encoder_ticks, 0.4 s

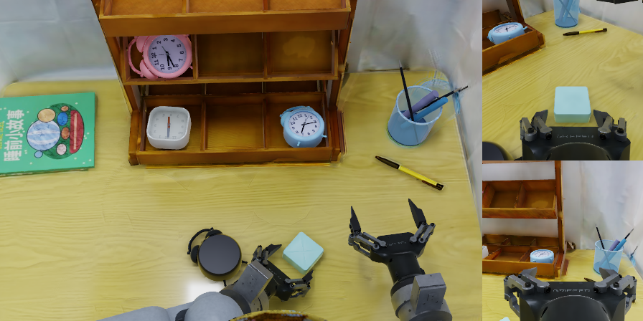R joints -105 73 32 127 14 -15 0, 424 -231 163, 95 12 -29, 12 -99 1, 102. L joints 50 -56 42 -111 -50 29 -37, 366 -89 21, 57 -51 -64, -67 -74 0, 77. Camera -1 20 1167, 45 0 -89, -1 -100 0
857,2874,2410,3490,2202,1879,2046,102,2619,1410,2529,780,1475,2382,1632,77

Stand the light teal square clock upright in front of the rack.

857,2874,2410,3490,2202,1879,2046,102,2586,1412,2563,786,1450,2361,1618,76
